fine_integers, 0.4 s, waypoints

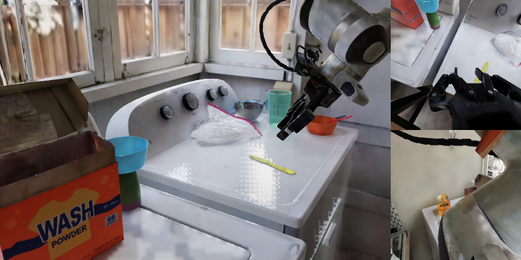R 426 -317 161, 56 21 -80, 42 -91 5, 55. Camera 92 458 462, 58 -74 -34, -78 -62 0
42625,-31700,16089,-28261,-6448,-9615,5496

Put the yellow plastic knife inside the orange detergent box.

40276,-40437,7772,-29087,1448,-13068,5528
